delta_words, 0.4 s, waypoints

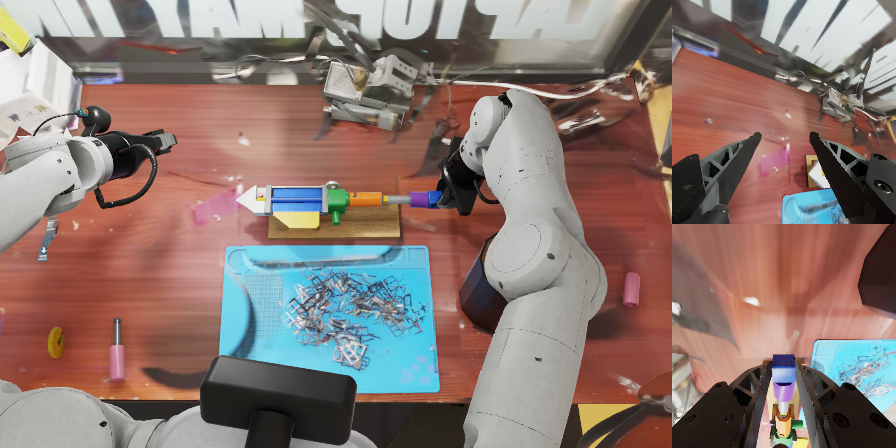R 194 1039 528, -28 96 -1, 1 0 -100, 26. L -311 921 576, 33 71 62, 90 -44 3, 67. Camera 1121, 0 91 42, 100 0 0

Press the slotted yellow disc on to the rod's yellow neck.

R right 0 tipaway 0 close 26 L left 116 up 33 near 121 tipnear 10 ccw 23 tipleft 1 open 1
